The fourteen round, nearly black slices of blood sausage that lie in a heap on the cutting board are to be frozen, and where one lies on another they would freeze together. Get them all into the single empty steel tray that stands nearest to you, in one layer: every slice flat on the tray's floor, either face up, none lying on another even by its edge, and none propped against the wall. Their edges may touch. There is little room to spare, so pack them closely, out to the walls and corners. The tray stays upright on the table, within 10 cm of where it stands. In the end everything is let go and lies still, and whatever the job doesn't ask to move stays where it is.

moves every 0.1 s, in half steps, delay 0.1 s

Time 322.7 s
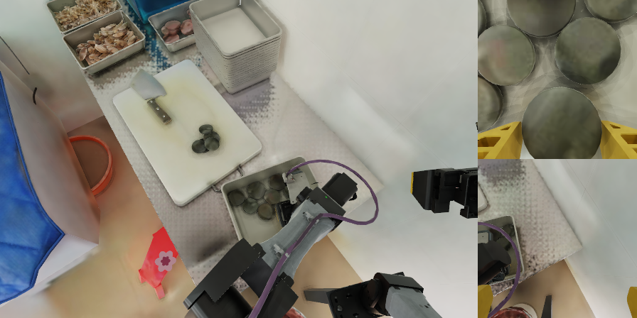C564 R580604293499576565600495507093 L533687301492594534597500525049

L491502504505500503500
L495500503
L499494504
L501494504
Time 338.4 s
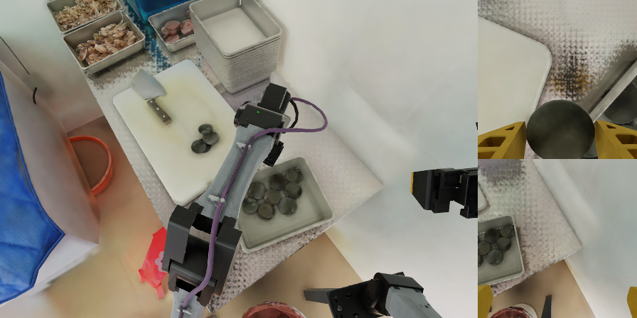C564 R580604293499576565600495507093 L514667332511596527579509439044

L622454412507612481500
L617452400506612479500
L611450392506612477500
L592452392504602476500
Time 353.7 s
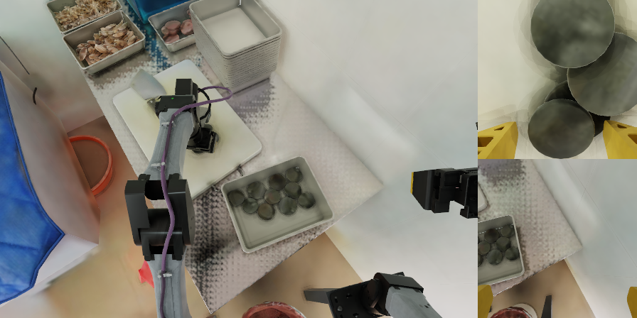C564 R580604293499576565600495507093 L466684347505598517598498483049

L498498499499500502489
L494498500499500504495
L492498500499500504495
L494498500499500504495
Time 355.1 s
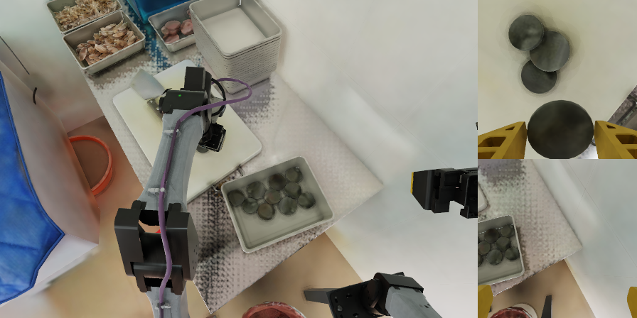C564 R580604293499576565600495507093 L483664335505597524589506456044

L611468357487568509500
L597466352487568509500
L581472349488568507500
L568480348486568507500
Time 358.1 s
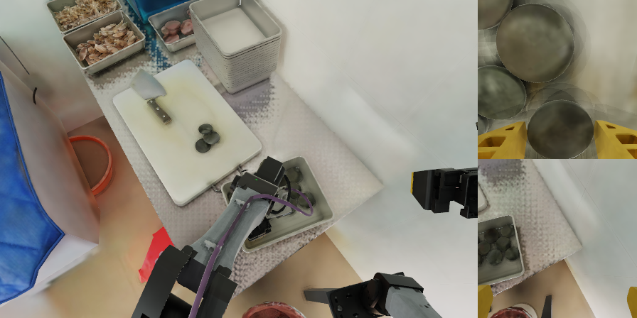C564 R580604293499576565600495507093 L504687290501600500540500408044

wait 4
L497508495498500501500
L496516493495500503500
L497520495493500504500
L497518497493500504500
L498512499
hold
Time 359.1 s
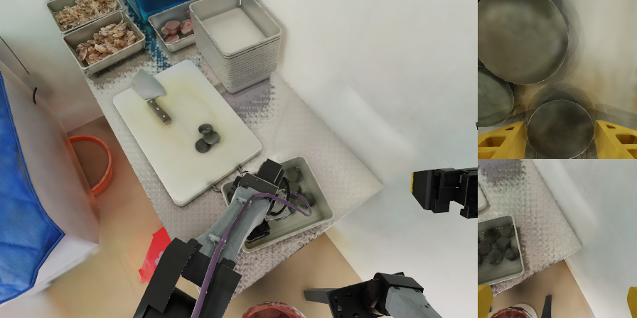C564 R580604293499576565600495507093 L503690289499600496540497408044

L503496505
L503496505
L503496505
L503496505
L502496507
L502496507
L502496507
L503498505
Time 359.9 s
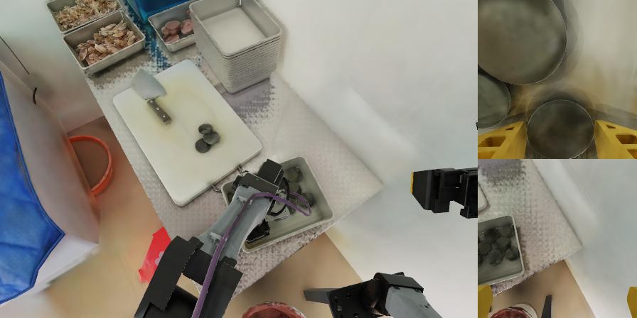C564 R580604293499576565600495507093 L504690289499600496540497408044

L501498502
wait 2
L495500511504496499500
L489500520507494498500
L485500527507492496500
L484500531509490496500
L488500530509492496500
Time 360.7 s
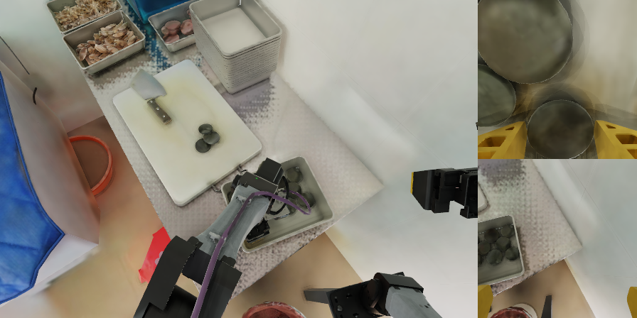C564 R580604293499576565600495507093 L502690290499600496542497409044

L495500526509494496500
L499500520509498496500
L499500518509498496500
L499500518507498496500
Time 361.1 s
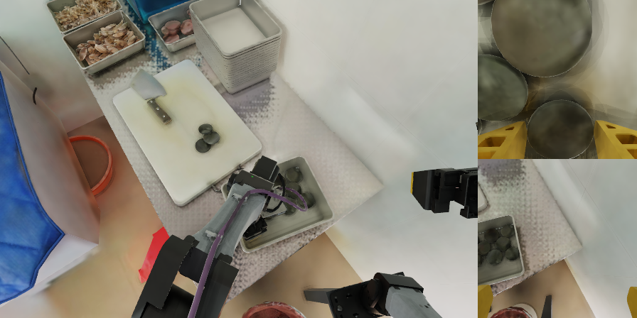C564 R580604293499576565600495507093 L502690291500600497543498410044

L499500518507498496500
L498500514507498498500
L500500508
L501500504
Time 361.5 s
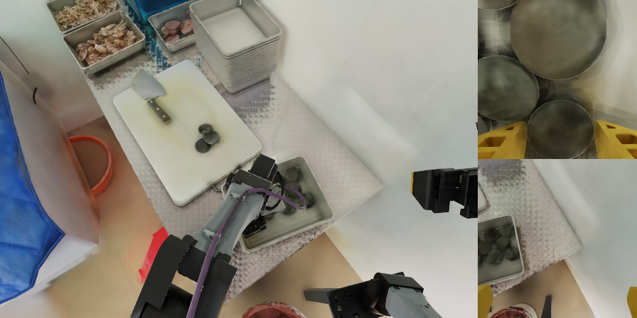C564 R580604293499576565600495507093 L501690293501600499543499410044

hold
hold
hold
hold
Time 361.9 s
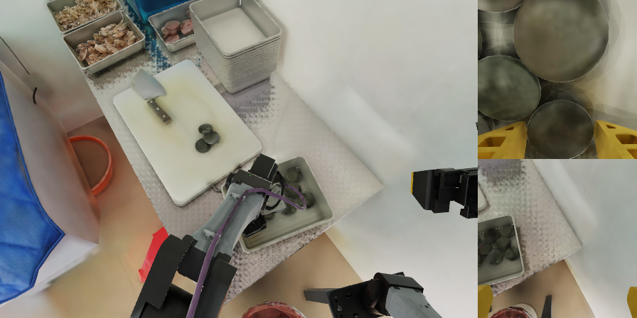C564 R580604293499576565600495507093 L502690293501600500543499410044

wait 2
L495500503500498500500
L494498509502496499500
L496498509
L496498509
L499498504
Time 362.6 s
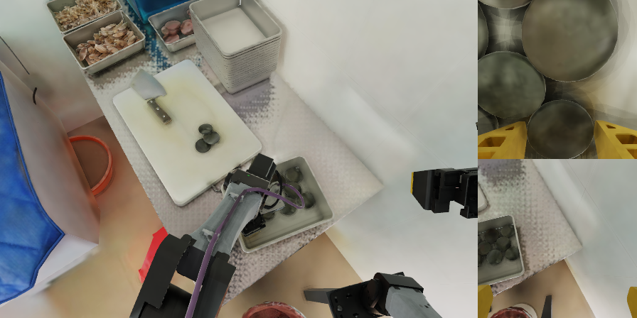C564 R580604293499576565600495507093 L501690294502600501545500411044

hold
hold
hold
hold
hold
hold
hold
hold
hold
L501498502
L501498502
L501498502
L501498502
L501498502
L501498502
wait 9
L501498502502500501514
hold
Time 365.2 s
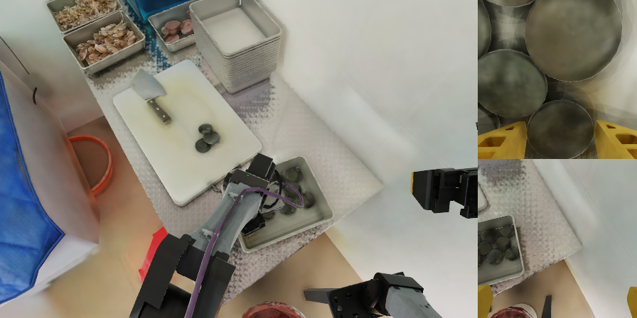C564 R580604293499576565600495507093 L501690294502600501545500411052

hold
L500498500500502500490
L498500499500502500490
L499500498500502500494
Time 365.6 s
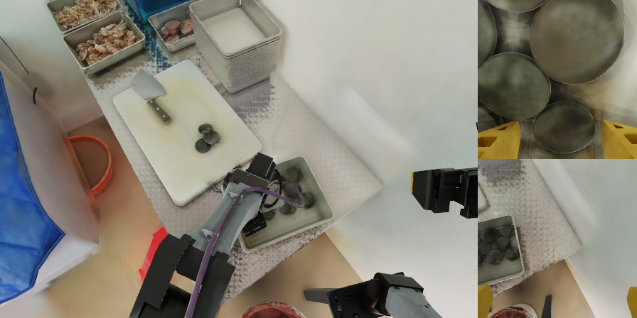C564 R580604293499576565600495507093 L501690295502600502545501411048

hold
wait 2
L502466507509500496500
L507434514521500491500
L508402519531500485500
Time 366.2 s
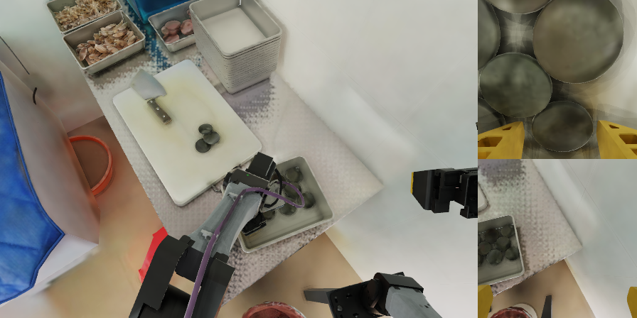C564 R580604293499576565600495507093 L502684296505600509545505411048

L508390517535500484500
L502398515531498485500
L498410514526496488500
L493446535514482493516
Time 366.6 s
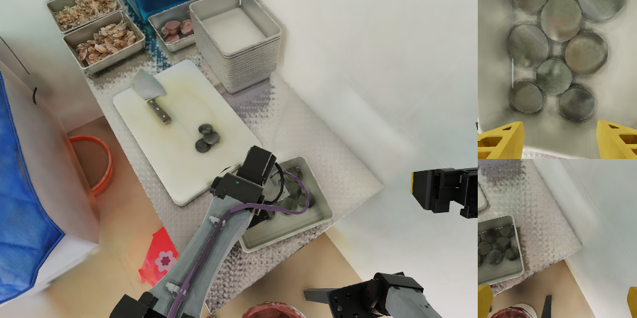C564 R580604293499576565600495507093 L503668299513596526547517413048

L489470557503470495516
L478484593499450496510
L468500616493434494500
L455514627491422494500
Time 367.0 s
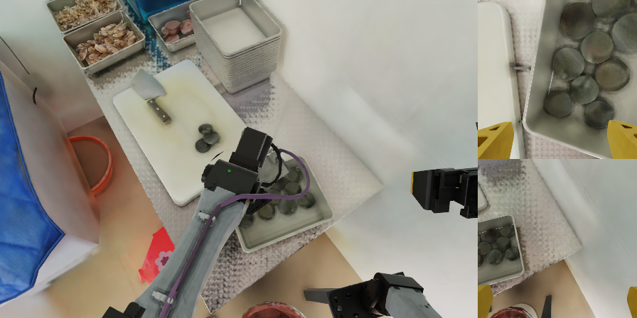C564 R580604293499576565600495507093 L502660313513593535562519424063

L444518628492416492500
L432522625494414492500
L425528621494412490500
L420540609494414490500
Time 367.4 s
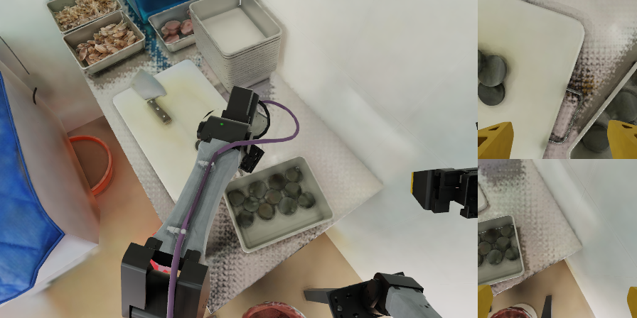C564 R580604293499576565600495507093 L493658336505592540588515456063

L417546598494418490500
L422552579494426490500
L427554566494432492500
L438558546493444494500
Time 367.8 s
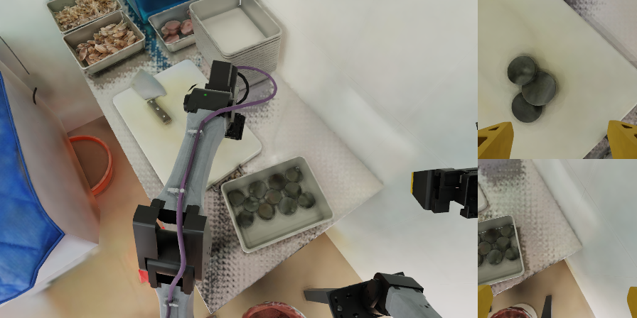C564 R580604293499576565600495507093 L481660352496590542599509491063

L449562536493454496500
L465566516488468499500
L480566507487478503500
L487558501487486503500
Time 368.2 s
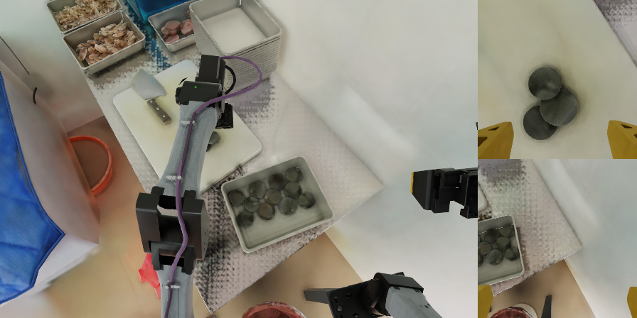C564 R580604293499576565600495507093 L475664357492591541600505508063

L492550498489490503500
L492542500491494504500
L492540500492494506500
L494540500492494506500
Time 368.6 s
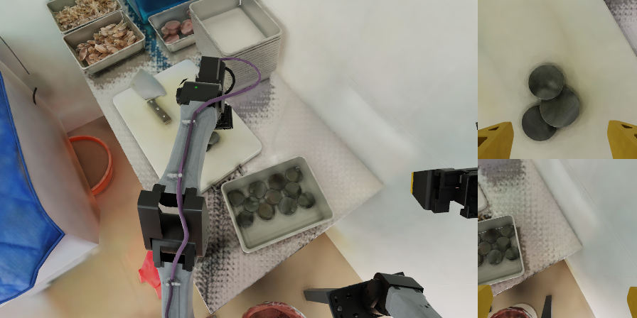C564 R580604293499576565600495507093 L475665357491591540599505510063

L492540500492494506500
L496538499493496504500
L498526499495498503500
L501510498
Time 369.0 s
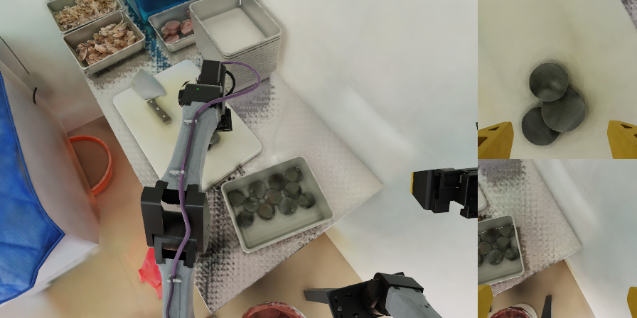C564 R580604293499576565600495507093 L474670357489592537599508511063

hold
hold
hold
hold
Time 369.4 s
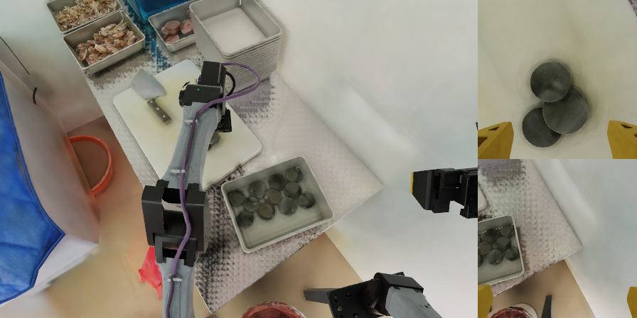C564 R580604293499576565600495507093 L474670357488592537599508512063

L502516501496500499500
L504534499494500500500
L504554499489502501500
L505572497485502500500
L503566497487502501500
L504552499490502499500
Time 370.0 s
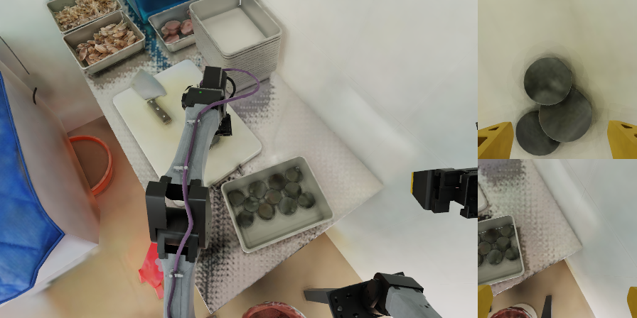C564 R580604293499576565600495507093 L474679356487595530599510512063

L504532499
L504522501496502499500
L504520501
L504522501
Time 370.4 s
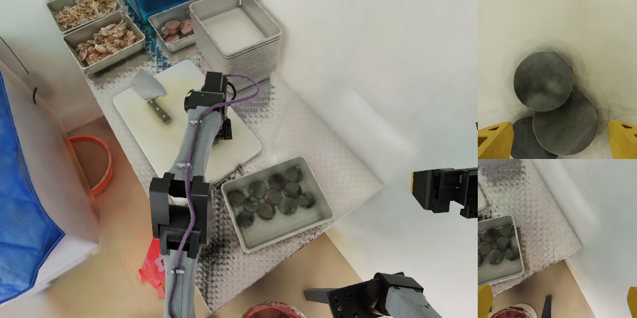C564 R580604293499576565600495507093 L474681356487595529599510511063

L504522501496502499500
L504522501
L504520501
L504514501
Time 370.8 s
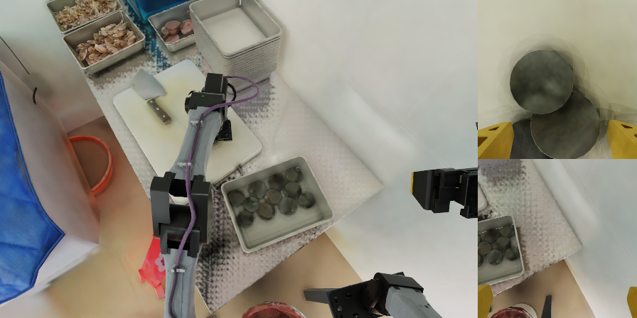C564 R580604293499576565600495507093 L474683356487595527599510511063

L504508501
L504508501
L503508503
L503508503
L503506503
L503502503
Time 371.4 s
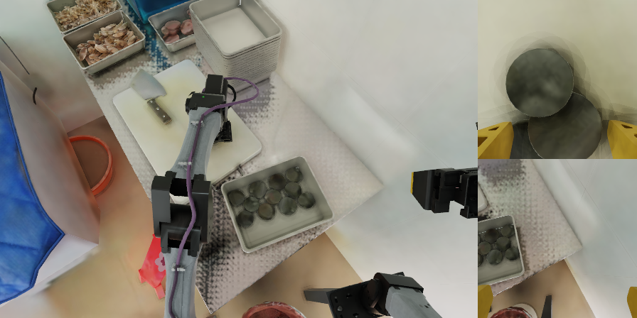C564 R580604293499576565600495507093 L474685355487596526599510511063

L503498503
L503498503
L503498503
hold
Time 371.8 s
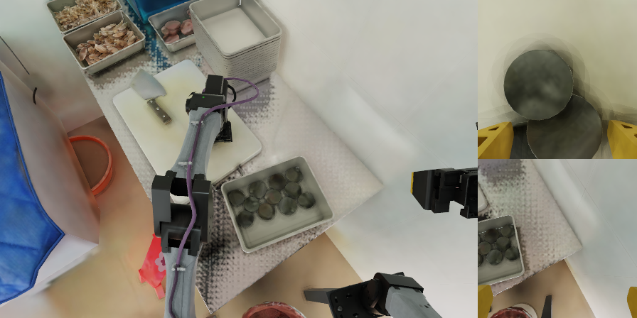C564 R580604293499576565600495507093 L474685356487595527599510511063

hold
hold
L502498501500500500481
L500498500500500500481
L500498500500500500489
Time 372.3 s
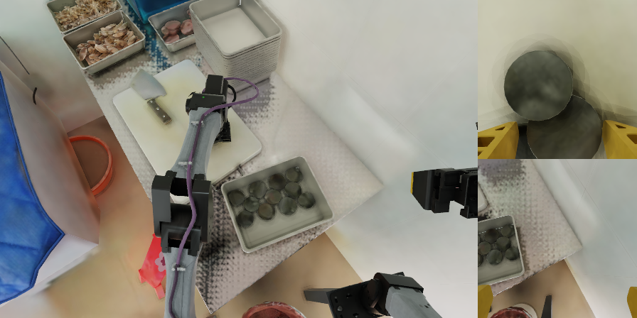C564 R580604293499576565600495507093 L474684356487595527599510511050

L502500499500500500495
L502500499500500500495
L501500498500500500495
L501454502509500498505
L502408509519500499500
L507372506526500496500
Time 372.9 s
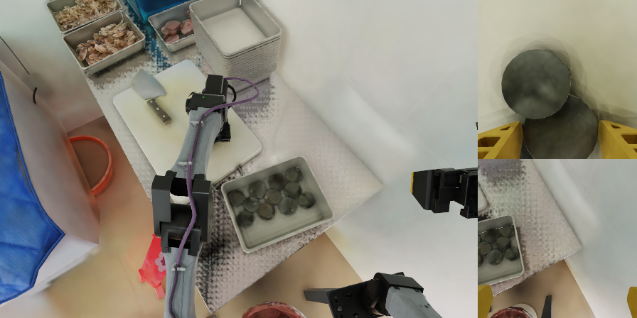C564 R580604293499576565600495507093 L474684356487595528599510511050

L511334505534500495500
L538324487535498493500
L564340467530496489500
L605390430517494484500
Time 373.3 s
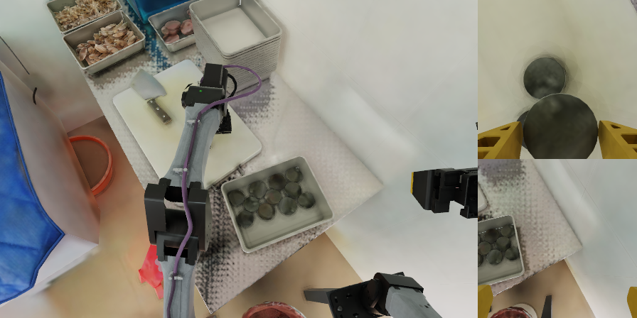C564 R580604293499576565600495507093 L478666356490591539599506511050

L632434406505492481500
L638462381499488479500
L635462372500482477500
L619458361500478475500
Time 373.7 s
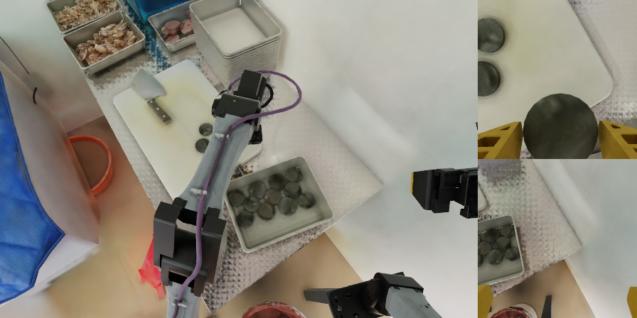C564 R580604293499576565600495507093 L501664338496594534600500509050

L607450360503476474500
L589458356502474476500
L578468351500474477500
L557482360499474481500
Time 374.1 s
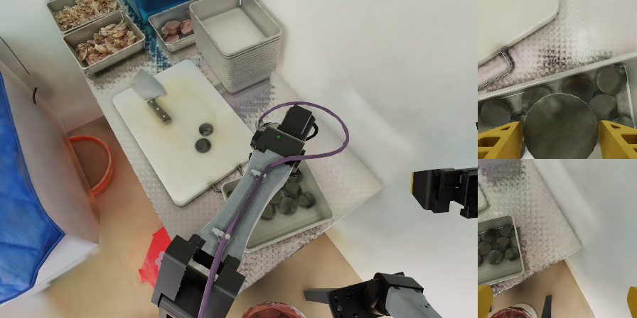C564 R580604293499576565600495507093 L521663311503595530599493515050

L542490372496474483500
L522514407500476485500
L513536435501478488500
L503568466500482494500
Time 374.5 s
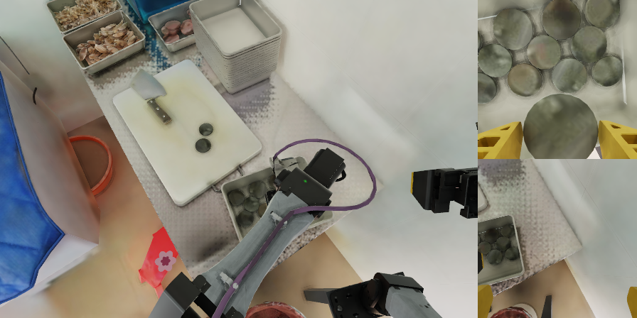C564 R580604293499576565600495507093 L526668295503597525597491521050

L501588488501486498500
L503578497503490497500
L505574495505492497500
L506552493505494497500
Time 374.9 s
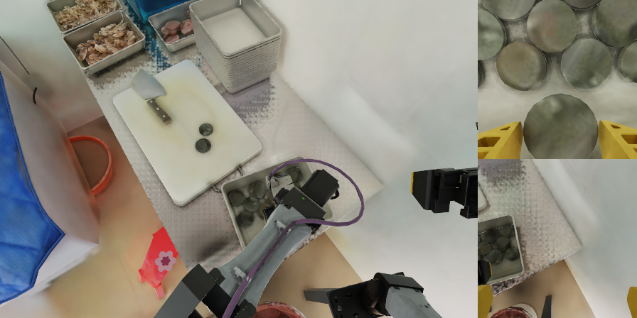C564 R580604293499576565600495507093 L525683292502597523597493524050

L507534496507494496500
L506516502507494498500
L500508500504494499500
L494504498502494501500
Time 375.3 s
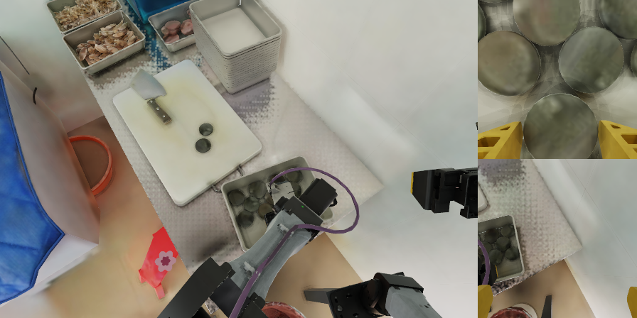C564 R580604293499576565600495507093 L527686292504597525596490524050

L492502498502494501500
L491502496
L491502496
L491502496
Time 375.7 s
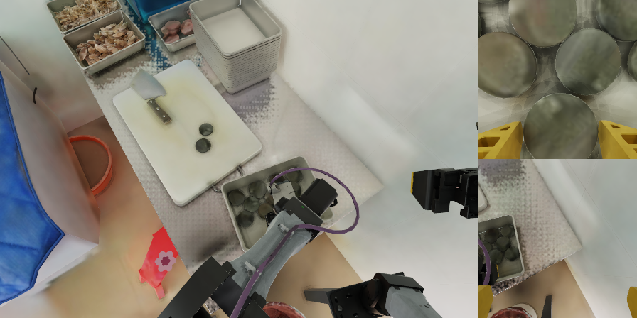C564 R580604293499576565600495507093 L527687291504597525596490525050

L492498498
L496496501
L498494501
L497492503
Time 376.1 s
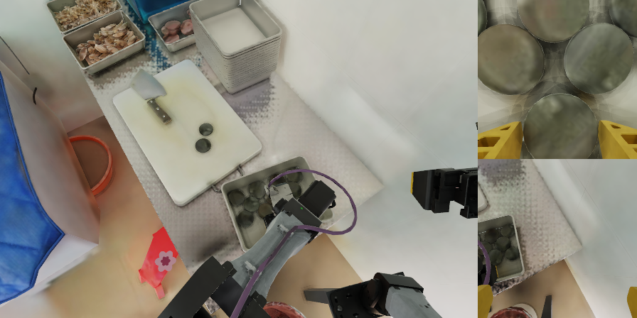C564 R580604293499576565600495507093 L526687291503597524596490527050

L499492504
L499492502
L499492502
L499494502
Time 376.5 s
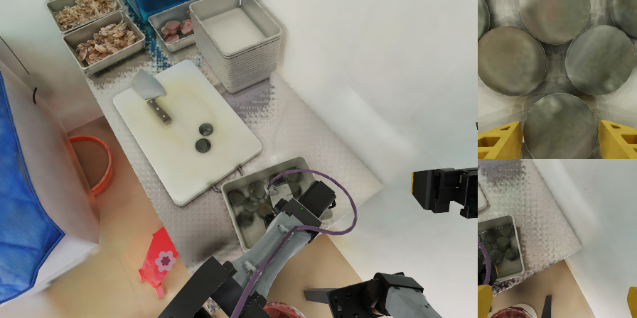C564 R580604293499576565600495507093 L526687291502597525596491527050

L500494500
L502494501
L502494501
L502496501
hold
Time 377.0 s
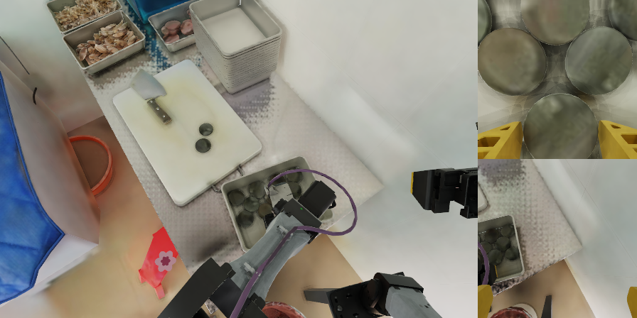C564 R580604293499576565600495507093 L526687291503597525596490527050

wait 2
L500506500499500502500
L498512499497500503500
L499514498
L497518497495500505500
L497522497495500505500
L495528497494500507500
L495532495492500508500
L493536494492500508500
L491540494491500510500
L492542492489500510500
L492544492489500510500
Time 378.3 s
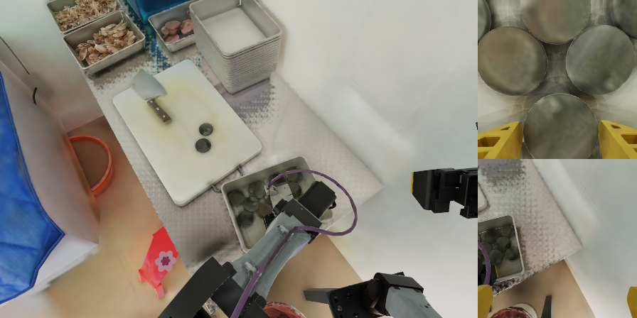C564 R580604293499576565600495507093 L526688291501597524596492527050

L492544492489500510500
L492544492489500510500
L492540492489500510500
L492538490489500510500
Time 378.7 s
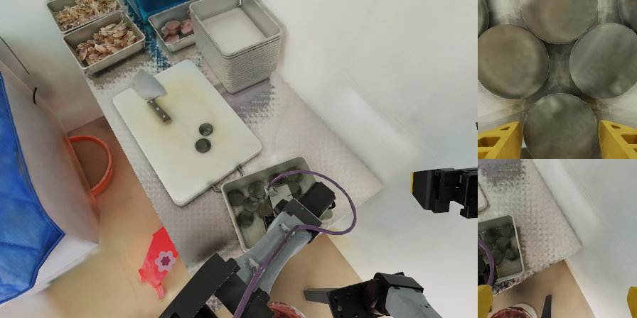C564 R580604293499576565600495507093 L526689291500597524596493527050

L490536489489502510500
L492534490490502508500
L492534490490502508500
L493534488490502508500
L500500500500500500500
L500500500
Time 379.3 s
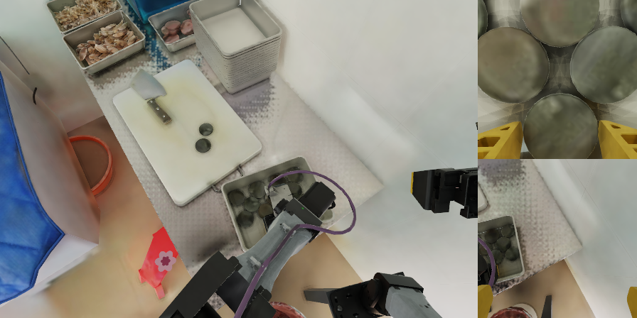C564 R580604293499576565600495507093 L526690291500597524596493528050

hold
hold
L500502500500500500514
L498502499
L500502500
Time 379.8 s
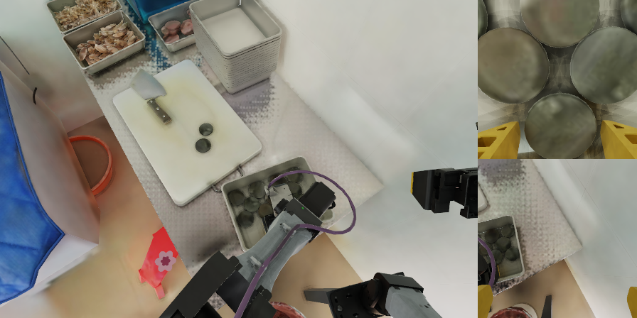C564 R580604293499576565600495507093 L526690291500597524596493528062

L501502498500500500490
L501502498500500500490
L501502498500500500494
L500500500
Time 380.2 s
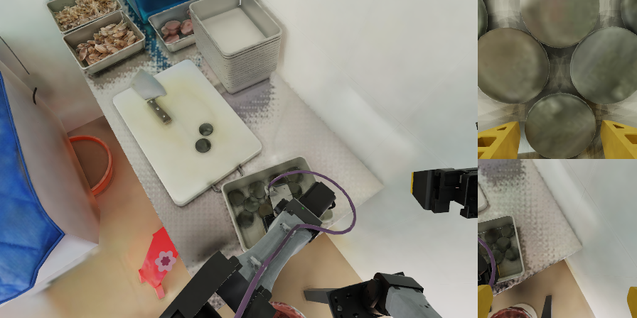C564 R580604293499576565600495507093 L526690291500597524596493528053

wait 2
L505464505508500492500
L512426511517500484500
L513390514523500477500
L518360519531500469500
L510360523530502473507
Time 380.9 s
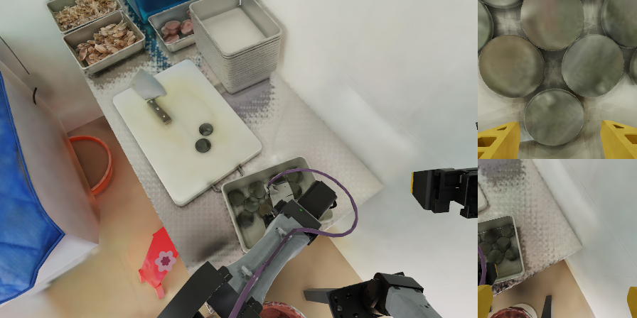C564 R580604293499576565600495507093 L527677293509594534595481526055

L503372528526502478507
L484416562514506493505
L471444596506510508500
L442458636500514515500
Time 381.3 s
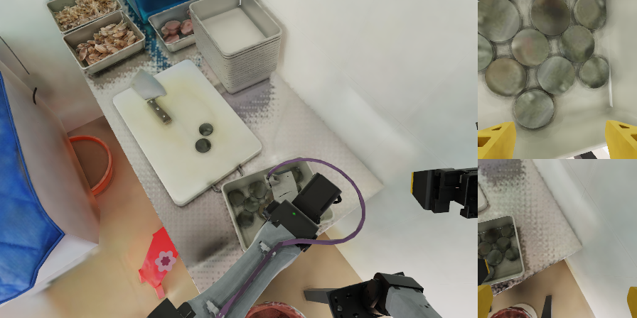C564 R580604293499576565600495507093 L526666300514590542594474524060

L422478647494520523500
L400490639489526526500
L389488632488532524500
L377490617486534521500
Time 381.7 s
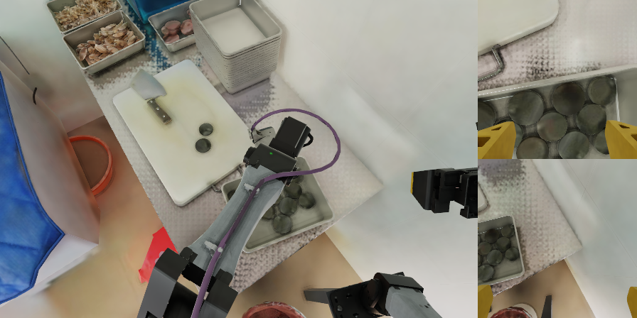C564 R580604293499576565600495507093 L512664326505592540597486521060

L367496608485534519500
L362504586483534516500
L362510571484534514500
L376512548485532511500
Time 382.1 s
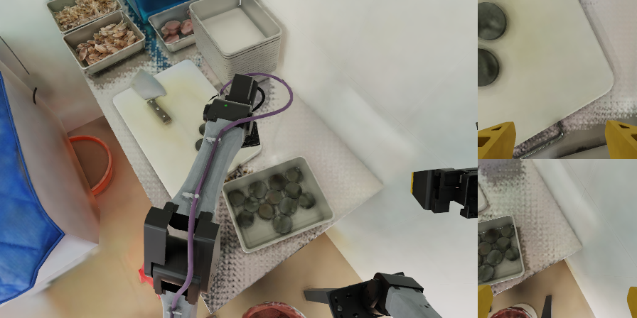C564 R580604293499576565600495507093 L485665347499594534599497511060

L390512535486530507500
L418516520486526505500
L437522512487522501500
L467526502486518498500
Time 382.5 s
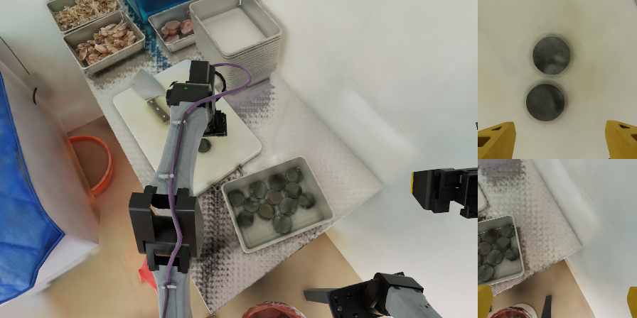C564 R580604293499576565600495507093 L469669351497596529600502503060

L486526496488514497500
L501516496491510494500
L501504496495506495500
L502500499498504493500
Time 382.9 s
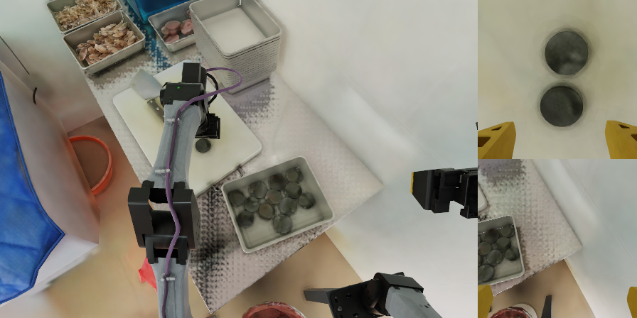C564 R580604293499576565600495507093 L468671351497597526600503499060

L502498501498504493500
L502498501498504493500
L504516501495504495500
L502534501491502496500
